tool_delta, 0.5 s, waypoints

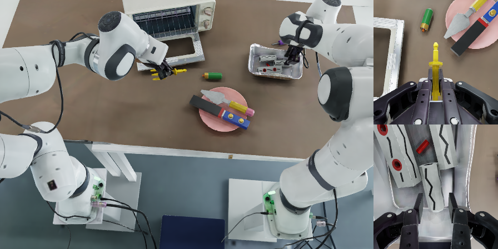R 450 1076 752, -8 100 1, 15 0 99, 38. L -45 940 600, 43 90 12, 27 0 -96, 12. Camera 1111, 2 92 38, 100 -2 0

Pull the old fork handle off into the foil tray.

R503499469500500500500 L500500500500500500488
